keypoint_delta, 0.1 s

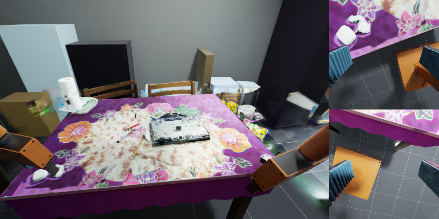R 292 423 287, -9 96 25, 93 0 36, 88. L -401 420 343, 5 97 25, 97 1 -24, 88. Base. Head 0 32. Camera 571, 0 51 86, 100 0 0

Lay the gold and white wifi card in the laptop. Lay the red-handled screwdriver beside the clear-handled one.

R500500500500500500500500500 L500500500499500500499500500 B509497500
